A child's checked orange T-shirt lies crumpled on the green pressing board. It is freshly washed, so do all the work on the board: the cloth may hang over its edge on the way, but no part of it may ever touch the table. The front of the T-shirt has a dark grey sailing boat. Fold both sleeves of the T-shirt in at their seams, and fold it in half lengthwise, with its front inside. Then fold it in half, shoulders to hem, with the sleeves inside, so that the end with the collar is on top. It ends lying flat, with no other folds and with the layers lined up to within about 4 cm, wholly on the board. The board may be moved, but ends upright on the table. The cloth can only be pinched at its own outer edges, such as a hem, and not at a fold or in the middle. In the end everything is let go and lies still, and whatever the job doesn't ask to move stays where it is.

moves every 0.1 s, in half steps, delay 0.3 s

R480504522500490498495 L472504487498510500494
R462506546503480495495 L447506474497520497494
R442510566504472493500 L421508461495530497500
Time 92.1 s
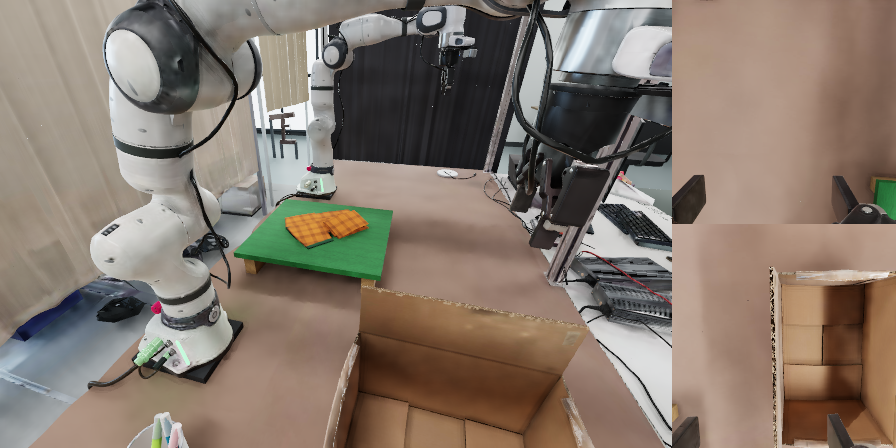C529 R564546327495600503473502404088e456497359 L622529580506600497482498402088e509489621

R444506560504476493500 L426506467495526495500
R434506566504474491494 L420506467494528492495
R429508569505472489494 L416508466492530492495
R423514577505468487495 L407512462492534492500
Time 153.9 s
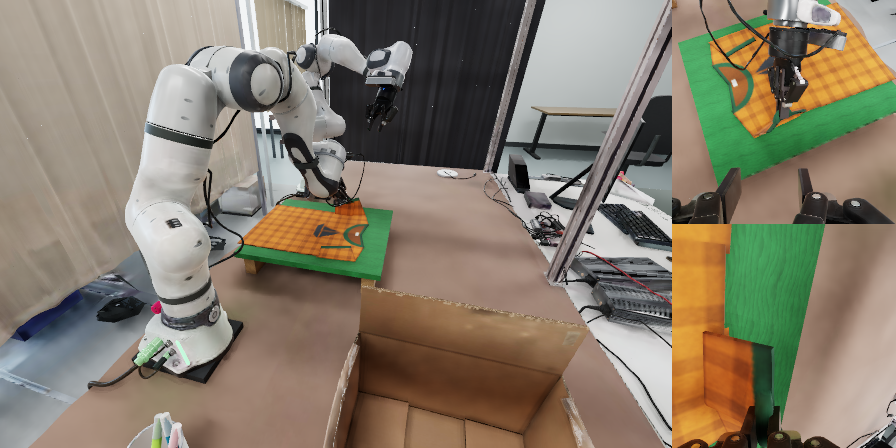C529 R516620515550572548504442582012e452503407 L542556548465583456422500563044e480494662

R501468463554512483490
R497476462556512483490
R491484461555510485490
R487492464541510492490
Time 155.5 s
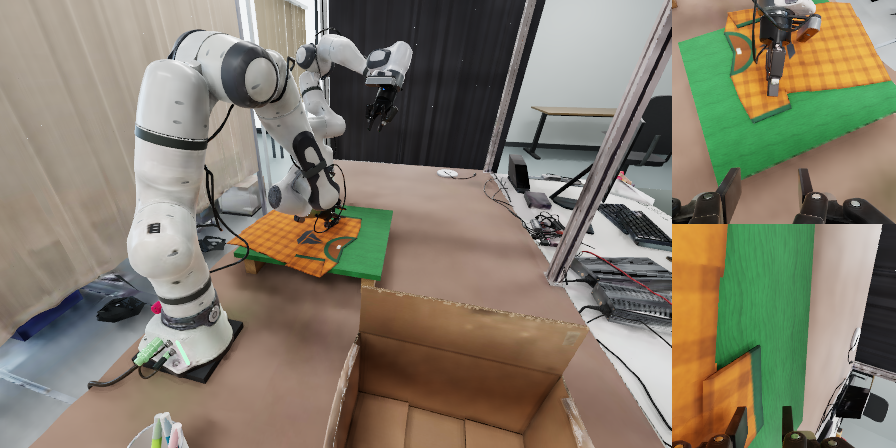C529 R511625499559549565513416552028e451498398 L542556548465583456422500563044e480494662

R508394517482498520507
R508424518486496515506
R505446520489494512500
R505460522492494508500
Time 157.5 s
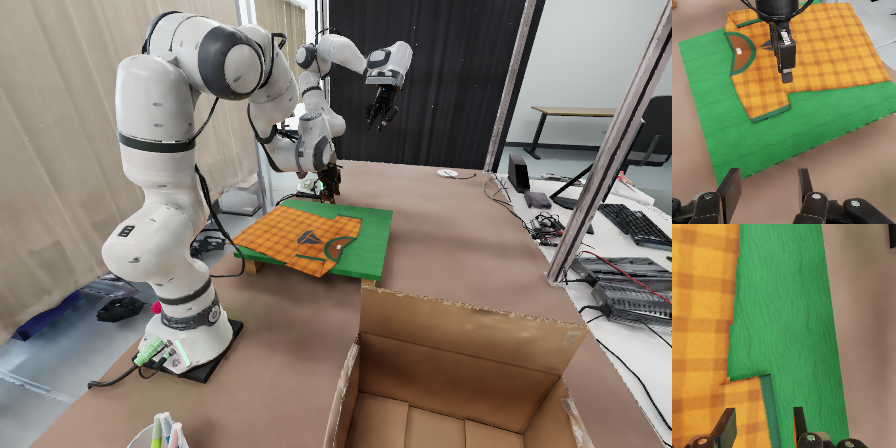C529 R502612502517592536538460583044e449494388 L542556548465583456422500563044e480494662

R479512573476472547500
R480514571474472547500
R486526563479476540500
R494530556485482533500
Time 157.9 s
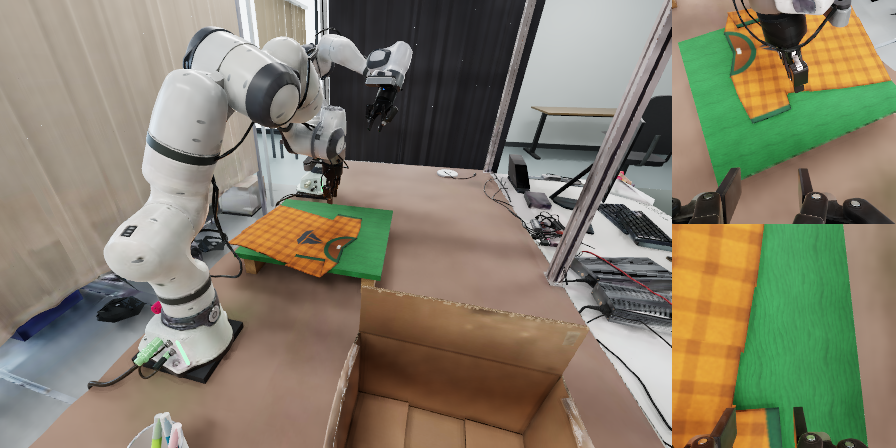C529 R499615508495597522534481592044e464503391 L542556548465583456422500563044e480494662

R500528541492486525500
R507522529496490516500
R512514519500492508500
R513508514501494504500
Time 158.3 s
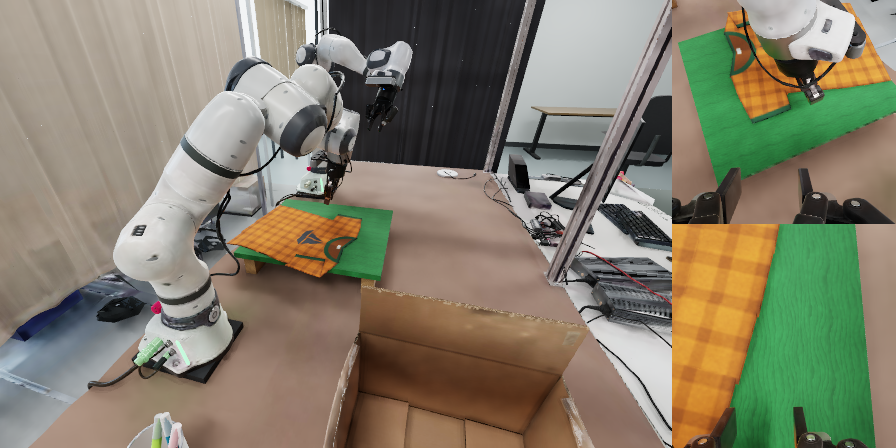C529 R495620514476597509527498596044e474516400 L542556548465583456422500563044e480494662

R515504508500494502500
R515504508500494500500
R515504508500492498500
R515506508500492498500
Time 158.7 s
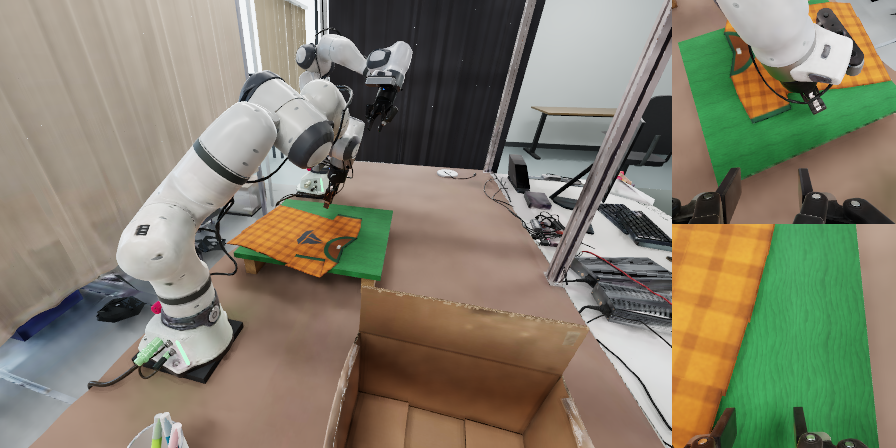C529 R494625516471595508527501596044e478522403 L542556548465583456422500563044e480494662

R516504508502494499500
R518500509503494497500
R520496509503494497500
R520492511503494497500
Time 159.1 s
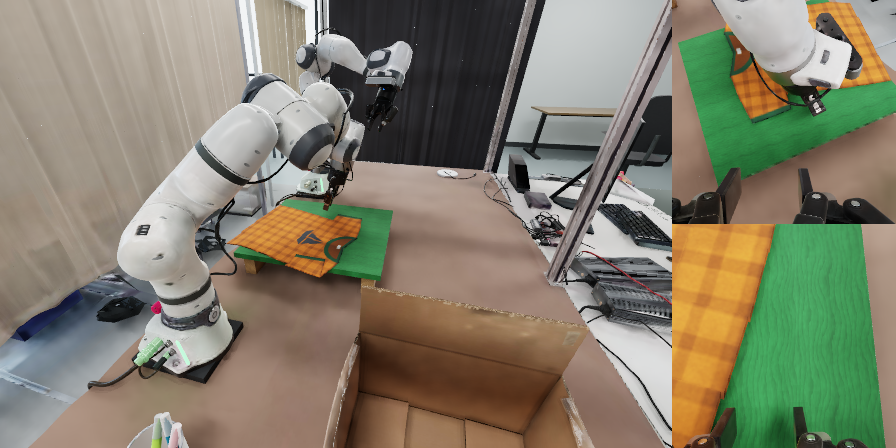C529 R494628516470595507526502596044e478523404 L542556548465583456422500563044e480494662

R520490511503494497500
R520490511503494497500
R516492510503494497500
R509496506
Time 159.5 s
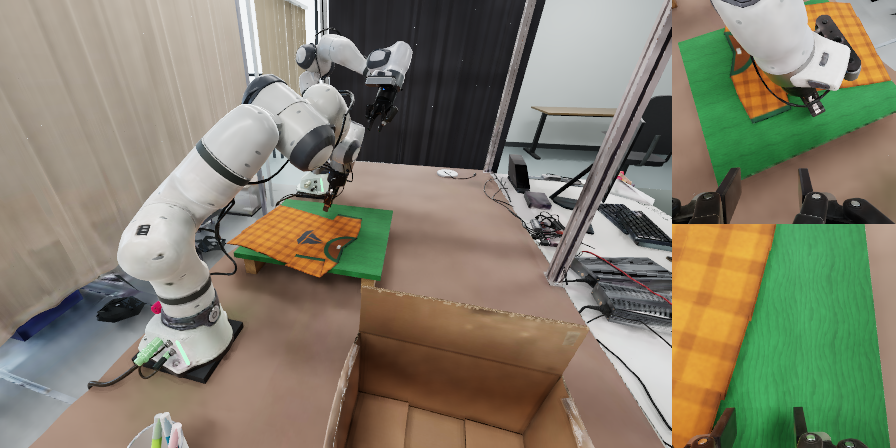C529 R494628516470595506526502597044e478524404 L542556548465583456422500563044e480494662

hold
hold
R499500496
R497500495
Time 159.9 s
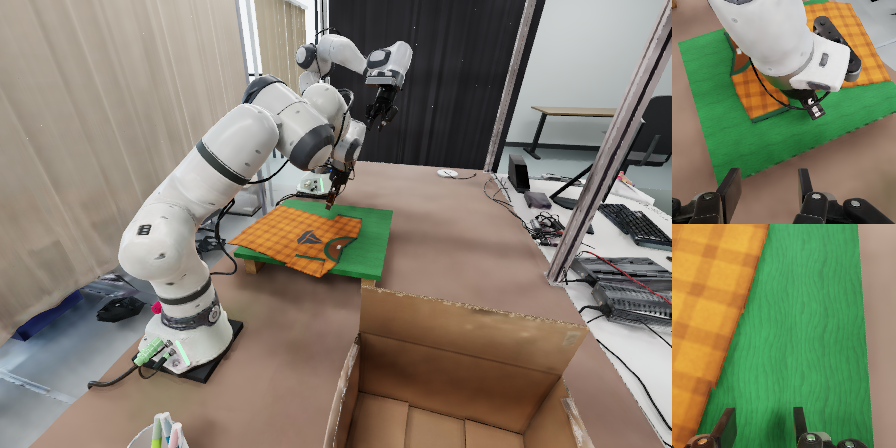C529 R496627518471596508524499597044e478524405 L542556548465583456422500563044e480494662

R497500495
R497498495
R497498497
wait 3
R495470488500510502500 L493518488501510496500
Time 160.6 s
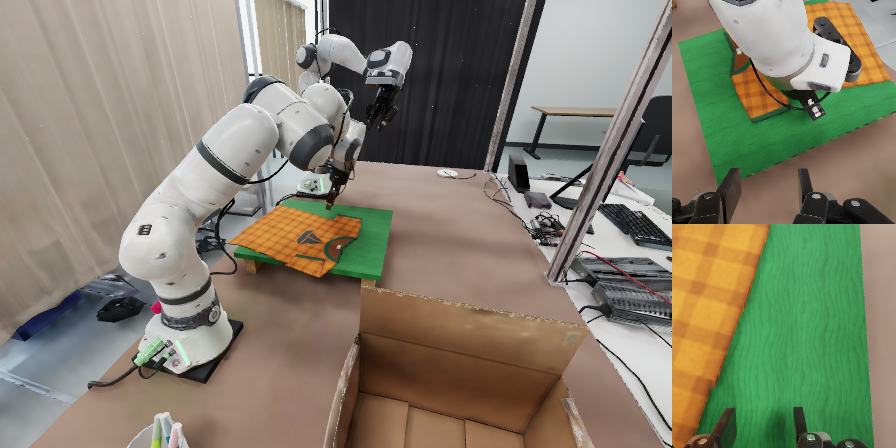C529 R496628518471596507523500597044e478524406 L542556548465583456422500563044e480494662

R493442478500518502500 L484536475502518490500
R490416465500526502500 L476552465505524487500
R491426463500522500500 L481542468505520489500
R485426447499526498500 L480548464505522487500
R479430437497532497500 L481554462506526485500
R477436436497534497500 L478554464504528483500
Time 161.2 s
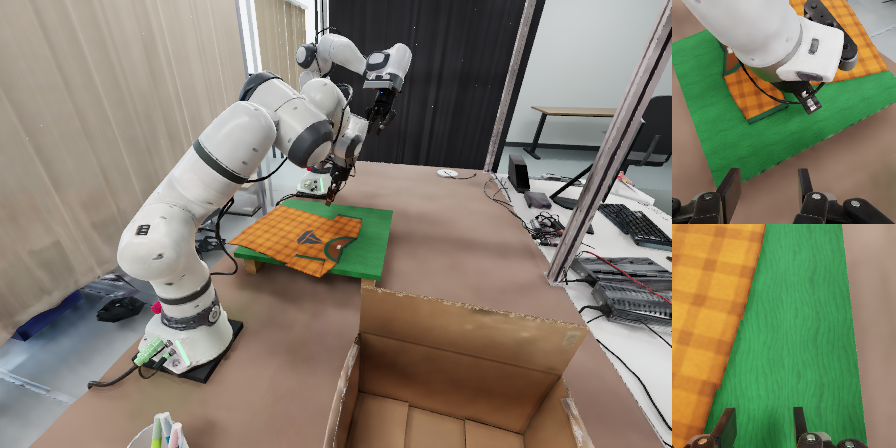C529 R496621517470595510529499596044e477521403 L540560545464584460427502569044e481493659

R479440427497540495500 L474562456507532481500
R479446418500544494500 L471568451507534479500
R482462425500540494500 L477558459507530481500
R482468415498542491500 L478562457507532481500
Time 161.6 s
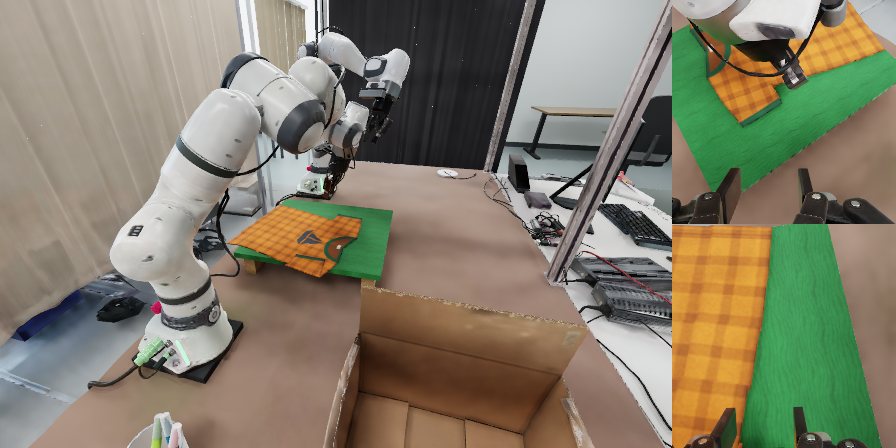C529 R495610511469594513541500591044e472512395 L537567540465587466437505577044e484491654

R481470411496546491500 L476566455505534479500
R485476422497540489500 L481554462504528483500
R489476415495542488500 L477560459505530481500
R491474415493542486500 L476564457505534479500
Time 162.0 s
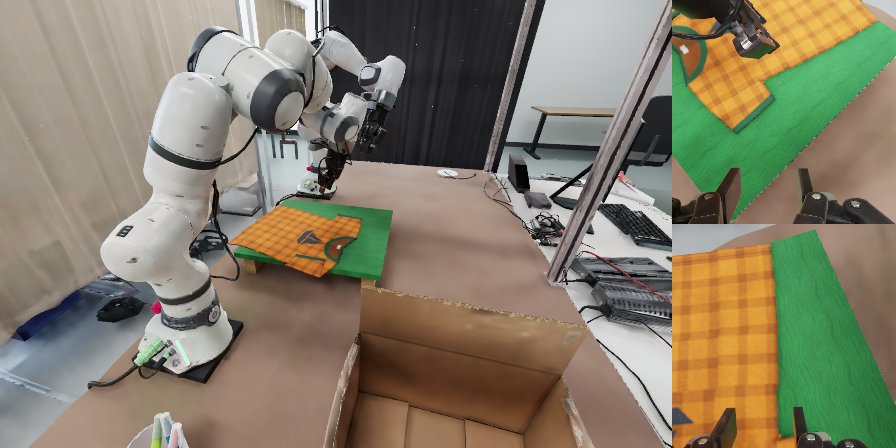C529 R492603503469593520556501583044e463502387 L532577534468591474451507587044e487488648

R498486425493534486500 L484548467504526483500
R511502431488528481500 L486536474503520486500
R508504420485532480500 L487542470503522486500
R500490409486538484500 L483550461504530483500
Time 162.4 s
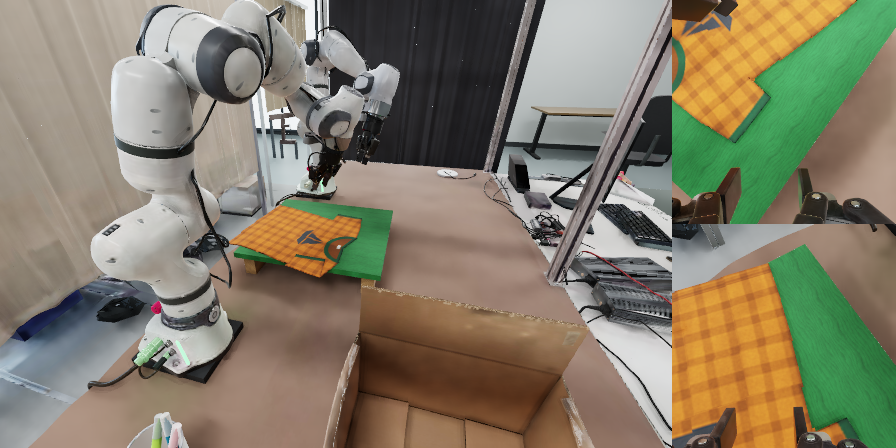C529 R488595495469591528571502571044e446492383 L528585528473594481465508593044e490487640

R505484415488534482500 L483548461504528483500
R504470410488536481500 L477556453505530481500
R496464408490540483500 L476562447505534479500
R492472418493534488500 L483550452505530481500
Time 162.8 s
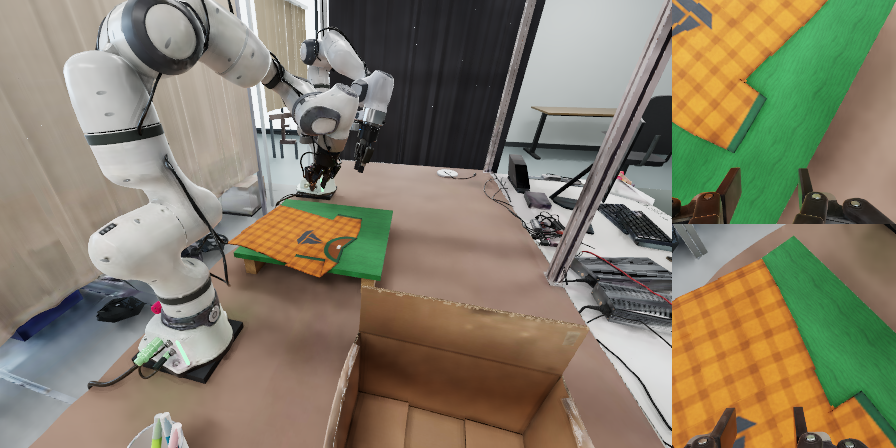C529 R486594487474591531581503559044e422488391 L525592524477596486477508597044e491486634

R489472413492540490500 L482554448507532481500
R484474407493546494500 L481558444507534479500
R486480418493540496500 L486548451504530483500
R483478413495544497500 L483554446505532481500
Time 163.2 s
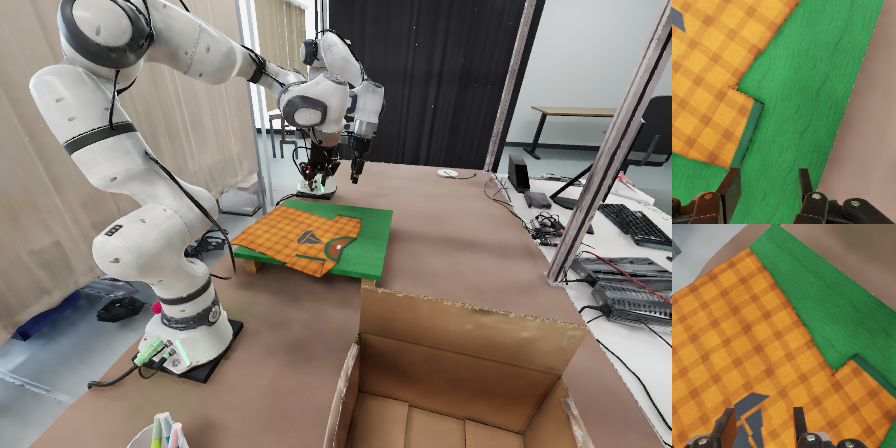C529 R486588477483593533589500546044e400491394 L521602518483598492493507600044e492486625

R481476411495548497500 L481560444505534479500
R483484421495542497500 L486548451504530483500
R480480416495544497500 L487554455503524486500
R478478410494548499500 L491558461503518488500
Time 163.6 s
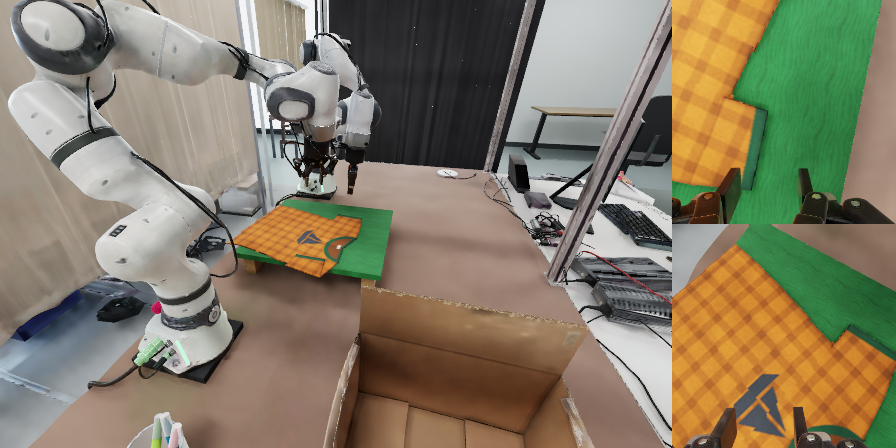C529 R485582467489593535595500530044e386495393 L517610512491600497510504599044e492487615

R481484421496542499500 L499546471501514490500
R481484419496544499500 L502548478500508492500
R483488421494544499500 L504544483500506494500
R485490422494542500500 L503540486
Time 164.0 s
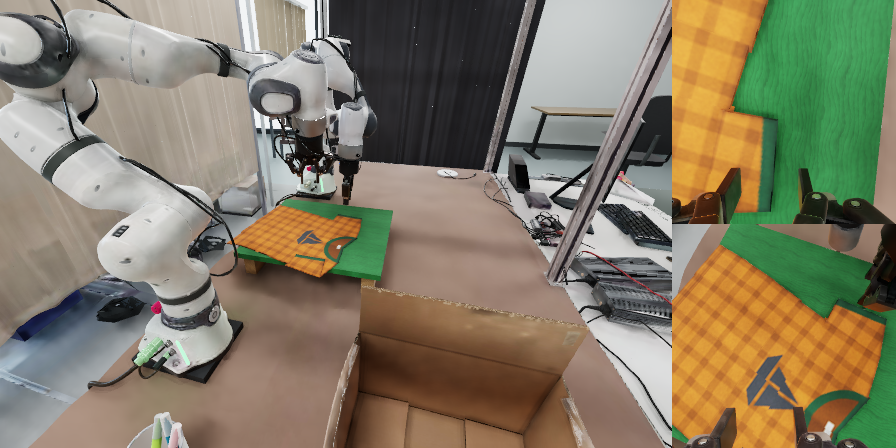C529 R483576458495593536599500512044e374501391 L514619508497600500521501598044e492489606

R489498437494532499500 L503528488
R491502440492530500500 L502514490
R491506444492528500500 L502502490
R491506444491526502500 L504494491
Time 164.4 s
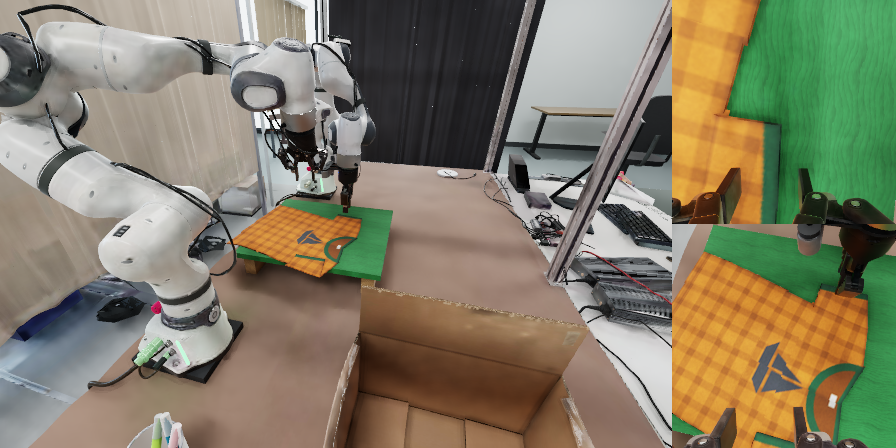C529 R481571450501592538600501496044e365507389 L514626506498600501524500597044e493491600

R493508447491524502500 L504492491
R494510451491524502500 L502494492
R495512453491522502500 L501496496
R497512456490522499500
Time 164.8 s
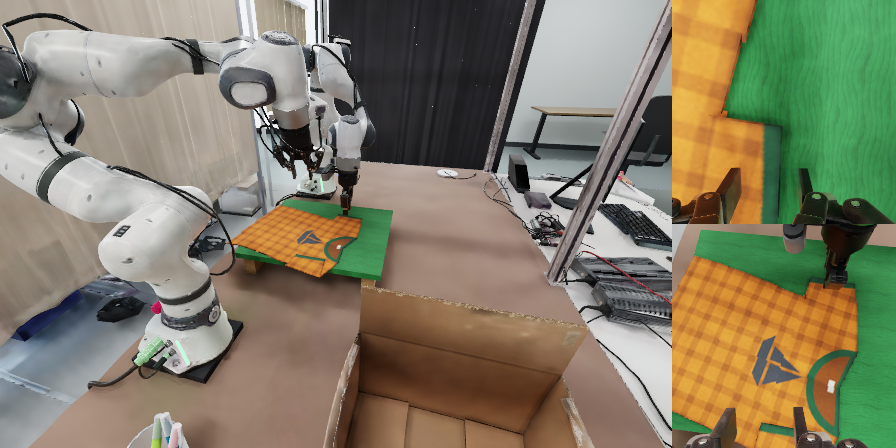C529 R479568445504592539599501487044e361512389 L514628506499600501524500597044e493491598

R497512456490520499500
R496512458489518501500
R497514462491516502500
R500518467491514502500
